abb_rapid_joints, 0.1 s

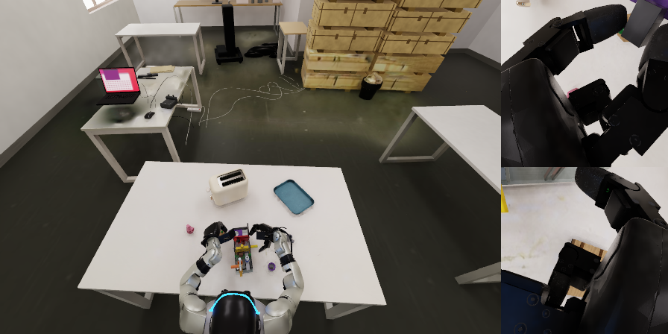R joints -38 -33 31 22 -1 17 41, 334 -58 81, -45 59 -67, 87 47 -17, 89, tips -3 30 132, -5 135 128, -40 44 61. L joints -33 25 -35 -9 19 74 -7, 368 95 77, 18 -49 -85, -96 -28 -4, 25, tips -3 -69 131, -2 -99 132, -41 -42 56. Camera -64 -54 1088, 67 3 -74, 4 -100 0
T_ROB_R: MoveAbsJ [-38.2,-33.4,31.0,22.1,-1.4,17.4,41.2], vmax, fine, tool0;
T_ROB_R: g_MoveTo 88.7;
T_ROB_R: Set_thumb [-2.5,30.4,131.5];
T_ROB_R: Set_index [-4.5,134.8,127.6];
T_ROB_R: Set_middle [-40.1,44.5,60.9];
T_ROB_L: MoveAbsJ [-32.7,25.3,-34.7,-9.3,19.1,74.0,-6.6], vmax, fine, tool0;
T_ROB_L: g_MoveTo 25.1;
T_ROB_L: Set_thumb [-2.7,-69.2,130.8];
T_ROB_L: Set_index [-2.5,-99.5,132.5];
T_ROB_L: Set_middle [-40.8,-41.9,55.8];

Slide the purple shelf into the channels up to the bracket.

T_ROB_R: g_MoveTo 93.9;
T_ROB_R: Set_thumb [-2.5,30.6,131.6];
T_ROB_R: Set_index [-4.4,134.1,127.7];
T_ROB_L: MoveAbsJ [-32.0,26.4,-34.2,-10.0,18.9,73.3,-7.0], vmax, fine, tool0;
T_ROB_L: g_MoveTo 32.5;
T_ROB_L: Set_thumb [-2.6,-69.8,130.6];
T_ROB_L: Set_index [-2.3,-98.7,132.2];
